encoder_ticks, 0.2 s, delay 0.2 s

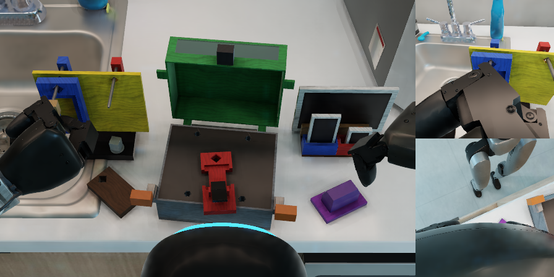R joints -61 -95 63 9 14 -49 20, 260 -199 150, -25 20 -95, 39 92 10, 54, tips -43 49 123, -42 111 117, -61 44 48. L joints -32 85 -55 -1 76 18 47, 363 233 138, 87 19 -46, 20 -98 -5, 15, tips 37 78 120, 38 98 115, 60 45 48. Camera -114 -2 757, 59 3 -81, 4 -100 -2
1351,962,2760,2146,2211,1490,2270,54,-43,49,123,-42,111,117,-61,44,48,1681,3014,1424,2037,2914,2253,2586,15,37,78,120,38,98,115,60,45,48

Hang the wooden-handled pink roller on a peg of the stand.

1351,962,2760,2146,2211,1490,2270,60,-43,50,123,-42,110,117,-61,44,48,1670,2993,1422,2060,2918,2244,2588,0,37,78,120,38,98,115,60,45,48
